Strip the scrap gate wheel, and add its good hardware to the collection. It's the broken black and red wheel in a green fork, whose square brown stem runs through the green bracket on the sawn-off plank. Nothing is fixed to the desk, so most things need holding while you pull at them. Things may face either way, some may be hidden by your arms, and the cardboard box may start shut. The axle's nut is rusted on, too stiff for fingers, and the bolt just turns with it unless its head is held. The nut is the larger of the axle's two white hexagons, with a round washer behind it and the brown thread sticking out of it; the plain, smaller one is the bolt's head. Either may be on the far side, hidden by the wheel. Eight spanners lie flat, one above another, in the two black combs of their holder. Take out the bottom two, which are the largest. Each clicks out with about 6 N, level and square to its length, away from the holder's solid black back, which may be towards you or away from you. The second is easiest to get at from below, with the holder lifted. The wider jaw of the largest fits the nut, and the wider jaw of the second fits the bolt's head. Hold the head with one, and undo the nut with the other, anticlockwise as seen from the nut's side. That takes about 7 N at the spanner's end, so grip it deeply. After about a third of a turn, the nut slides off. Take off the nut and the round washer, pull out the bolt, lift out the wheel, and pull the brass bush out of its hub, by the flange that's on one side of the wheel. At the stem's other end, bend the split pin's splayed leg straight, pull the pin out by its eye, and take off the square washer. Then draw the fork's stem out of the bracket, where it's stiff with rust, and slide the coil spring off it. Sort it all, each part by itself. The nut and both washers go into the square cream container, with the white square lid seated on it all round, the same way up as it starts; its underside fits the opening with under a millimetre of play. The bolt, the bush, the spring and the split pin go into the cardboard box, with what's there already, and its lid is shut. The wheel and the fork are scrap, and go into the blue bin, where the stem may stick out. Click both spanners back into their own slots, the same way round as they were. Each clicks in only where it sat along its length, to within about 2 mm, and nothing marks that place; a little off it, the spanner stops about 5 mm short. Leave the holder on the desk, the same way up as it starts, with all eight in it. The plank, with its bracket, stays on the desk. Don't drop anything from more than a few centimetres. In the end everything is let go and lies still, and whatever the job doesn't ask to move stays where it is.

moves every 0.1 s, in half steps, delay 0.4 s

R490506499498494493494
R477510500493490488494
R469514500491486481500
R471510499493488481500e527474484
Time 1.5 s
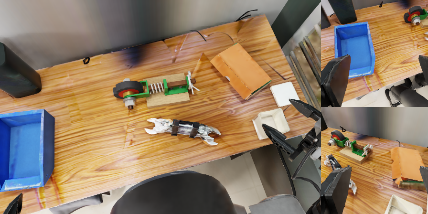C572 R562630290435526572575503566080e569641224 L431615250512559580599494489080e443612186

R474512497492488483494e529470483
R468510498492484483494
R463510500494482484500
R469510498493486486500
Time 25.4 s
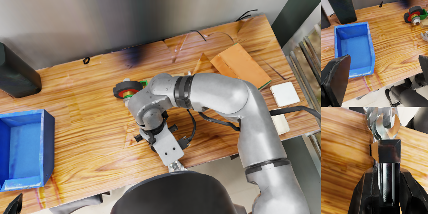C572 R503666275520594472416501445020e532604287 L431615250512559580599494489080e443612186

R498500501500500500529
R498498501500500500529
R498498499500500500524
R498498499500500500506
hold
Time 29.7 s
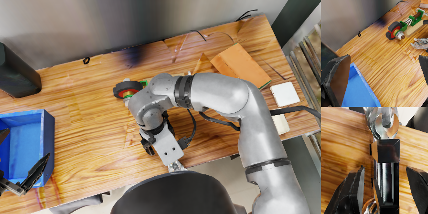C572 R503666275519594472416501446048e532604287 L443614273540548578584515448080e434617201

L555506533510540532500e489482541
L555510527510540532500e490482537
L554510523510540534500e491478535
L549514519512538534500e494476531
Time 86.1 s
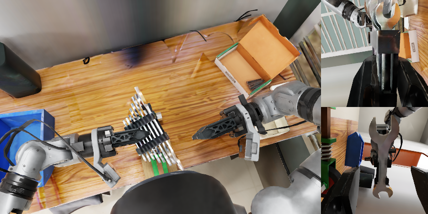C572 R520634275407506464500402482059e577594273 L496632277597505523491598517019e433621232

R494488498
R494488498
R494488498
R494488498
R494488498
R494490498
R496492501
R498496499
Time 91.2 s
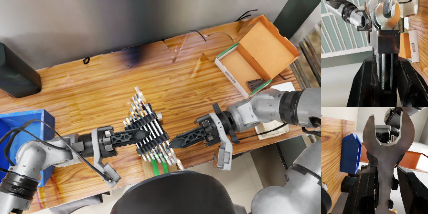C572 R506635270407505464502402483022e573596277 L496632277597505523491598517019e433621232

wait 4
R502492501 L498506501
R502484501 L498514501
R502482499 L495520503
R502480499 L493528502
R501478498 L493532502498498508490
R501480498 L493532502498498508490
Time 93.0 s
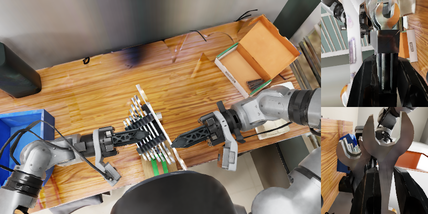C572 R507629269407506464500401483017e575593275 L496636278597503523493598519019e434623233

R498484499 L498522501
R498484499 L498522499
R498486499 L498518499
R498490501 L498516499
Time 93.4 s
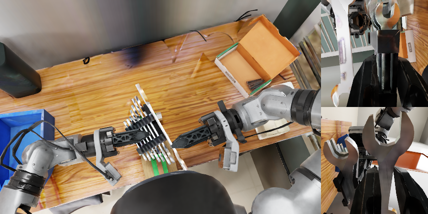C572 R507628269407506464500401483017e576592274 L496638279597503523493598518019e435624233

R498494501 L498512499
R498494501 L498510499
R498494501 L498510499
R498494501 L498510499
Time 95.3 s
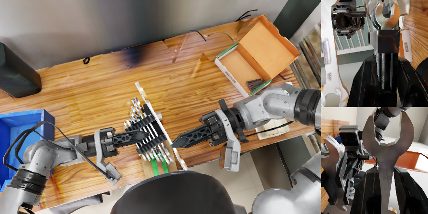C572 R507625269407505464501401483017e576591273 L495641279597504523492598518019e435625233

hold
L489496503499494502490
L478492506500490500490
L470484511501486498490
L469476515503486497490
L468474512503486497490
L468474512503486497490
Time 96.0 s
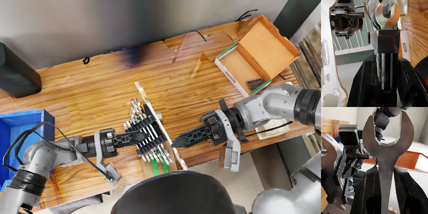C572 R507625269407505464501401483017e576591273 L494642278597506524490598517019e435625233

L470476511503486497490
L472474511503486497490
L470474511503486497490
L468476512503486497490
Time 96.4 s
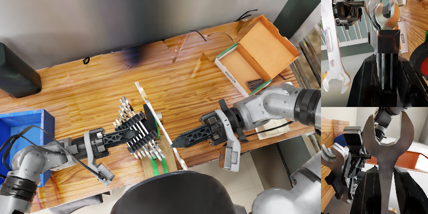C572 R507625269407505464501401483017e576591273 L489640280595507531488598516019e433622230

L467476514503484497490
L465476513503484497490
L465474515503484497490
L470476513503486497490
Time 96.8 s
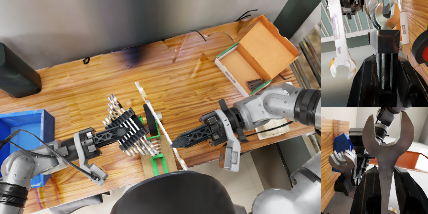C572 R507625269407505464501401483017e576591273 L485637281592506538487598515019e432620227

L468476512503486497490
L463478513502484499490
L463476513502484499490
L461476514502482499490
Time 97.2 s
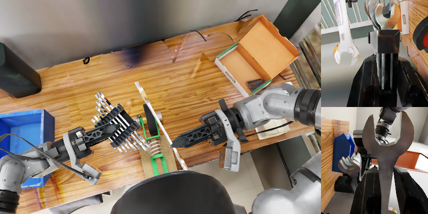C572 R507625269407505464501401483017e576591273 L480635283589506545486598514019e431617224

L460476516502482499490
L460476516502482499490
L463478515502484499490
L461478514502484499490
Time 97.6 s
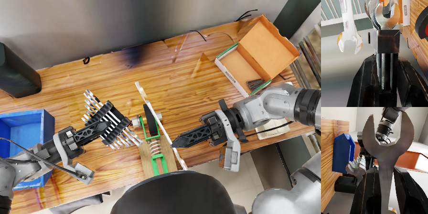C572 R507625269407505464501401483017e576591273 L475632284586506551485598513019e430614222

L461478514502482499490
L459476514502482499490
L459476514504482499490
L459474514504482499490
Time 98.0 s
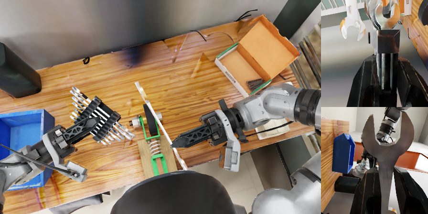C572 R507625269407505464501401483017e576591273 L470630285581506558485598512019e430612220

L457476513504482501490
L459474514504484501490
L461474514504484499490
L459476514502482501490
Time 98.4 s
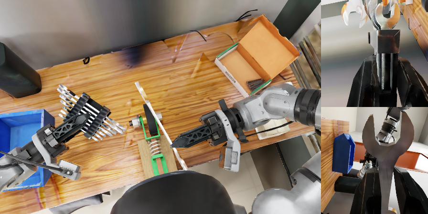C572 R507625269407505464501401483017e576591273 L465628287576506564484598510019e429609219

L457474513502482501490
L455476513504482501490
L455476513504482501490
L455474513504482501490
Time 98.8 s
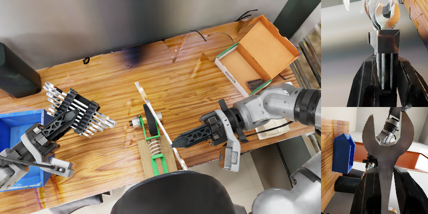C572 R507625269407505464501401483017e576591273 L460625288571505570484598509019e429607218

L459474514504482501490
R491510502503502488490 L464478511503484503490
R483520502508504479490 L469482508503488503490
R481522501506504477490 L473482507503490503490
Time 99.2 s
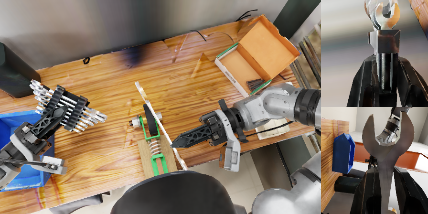C572 R507625269407505464501401483017e576590273 L455623290566505575483598508019e430605217

R482524499506506477490 L480486507504492501490
R479526501507506473490 L486486505504494501490
R477528500508508471490 L486486505504496501490
R485520502505506481490 L487488503
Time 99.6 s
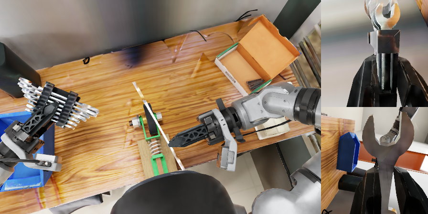C572 R505627269407513465494402480017e576590273 L451621291561506579482598507019e430603216

R485520502505506481490 L489488503
R482524504506506477490 L488488505503496503490
R479526503508506471490 L488488505503496503490
R487518503505506481490 L489488503503496503490
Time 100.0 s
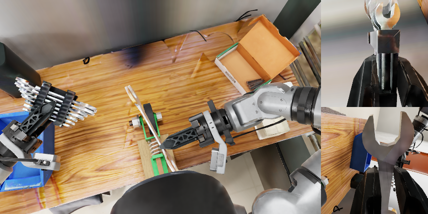C572 R502631269409528469479405476017e575589274 L450621291560505580483598506019e430603216

R487520503505506481490 L489486503504496501490
R485524502508506477490 L489486503506496502490
R479528503510508472490 L488486505504496501490
R487518503507506481490 L489486503504496501490
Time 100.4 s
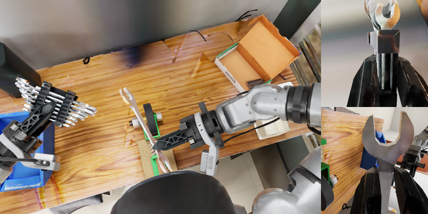C572 R499634270413541473466410472017e573588275 L450621291560506580482598506019e430603216

R486518505507506481490 L489488503
R484522506508506477490 L489488503503496503490
R478524506510508472490e472504521 L489488503503496503490
R486516507507508481490e482508514 L489488503503496503490
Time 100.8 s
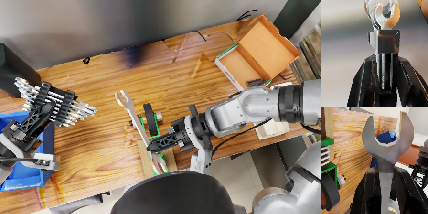C572 R496638270418553477454416470017e570587278 L450621291560506580483598506019e430603216

R485514508509508482490 L489488503503496503490
R484520506510506478490 L489488503503496503490
R480526507512506472490 L489488503503496503490
R487516509509506482490 L491490504
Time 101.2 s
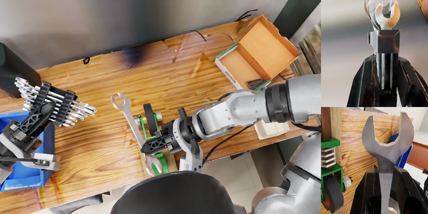C572 R493641270426564482442425468017e565587281 L450621291560505580483598506019e430603216

R487516511509508482490 L493494502
R484518512512508478490 L493498502
R479522509512506472490 L496498501
R486514515511508482490 L496498501
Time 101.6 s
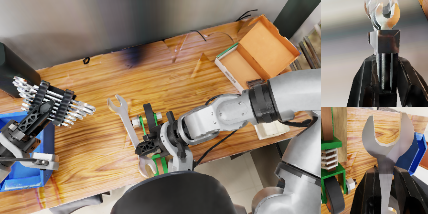C572 R490645269434574486432434467017e559587284 L450620291559505580482598507019e430603216

R485514519511510482490
R483516518512510478490
R478522513514508473490
R485512519511508482490e464508505
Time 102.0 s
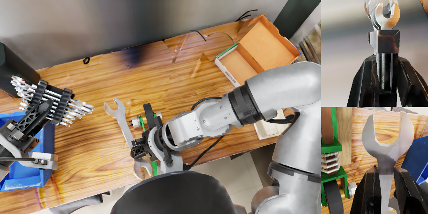C572 R487648269445583491424445466017e551587286 L449620291559505581481598507019e430603216

R484510521511508482490e465510501
R480512520511508480490
R474520518515510475490
R483510518512508485490
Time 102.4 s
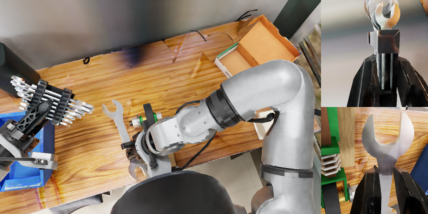C572 R485652269457590496416458466017e542587287 L449620291559505581481598507019e430603216

R482508520513510483490
R482512522512510478490
R474516518513508475490
R482508520510508484490
